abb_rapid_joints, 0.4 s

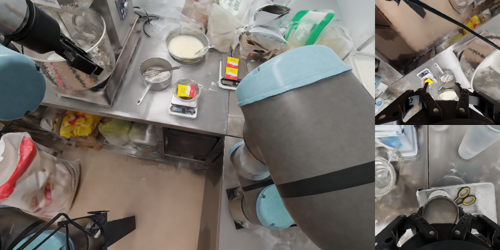R joints 5 -107 140 -122 -90 -155, 160 -599 99, 1 -1 -100, -94 34 -1, 84. L joints 60 -109 109 -114 -101 23, 433 151 371, 25 -36 -90, 82 57 0, 68. Camera 57 -2 740, 40 -16 -90, -18 -98 10
T_ROB_R: MoveAbsJ [4.7,-107.5,139.5,-122.4,-89.8,-155.2], vmax, fine, tool0;
T_ROB_R: g_MoveTo 83.6;
T_ROB_L: MoveAbsJ [59.9,-108.8,108.7,-113.8,-100.8,22.8], vmax, fine, tool0;
T_ROB_L: g_MoveTo 68.3;

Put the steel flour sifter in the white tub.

T_ROB_R: MoveAbsJ [4.8,-107.3,139.6,-122.6,-89.8,-155.0], vmax, fine, tool0;
T_ROB_R: g_MoveTo 47.8;
